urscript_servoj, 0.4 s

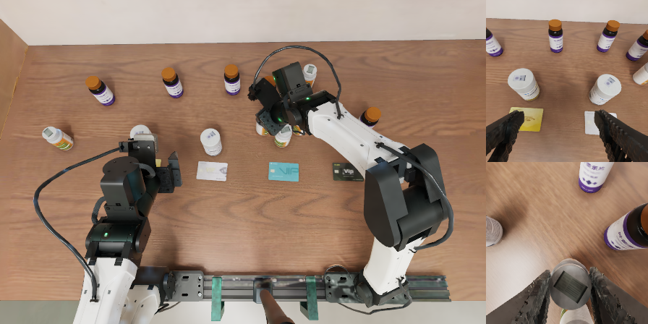R joints 25 118 85 -27 -12 -19, 443 -6 85, 36 40 -84, 73 -69 -1, 38. L joints -2 48 31 -19 0 -1, 288 248 174, 81 0 -58, 0 -100 0, 69. Camera 63 39 788, 33 2 -94, 0 -100 -2
servoj([0.4392, 2.0519, 1.4900, -0.4709, -0.2172, -0.3232]) # right
rq_move(152) # right
servoj([-0.0283, 0.8325, 0.5338, -0.3260, -0.0008, -0.0174]) # left
rq_move(67) # left

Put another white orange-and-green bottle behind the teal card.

servoj([0.4395, 2.0486, 1.4886, -0.4735, -0.2224, -0.3267]) # right
rq_move(84) # right
rq_move(66) # left
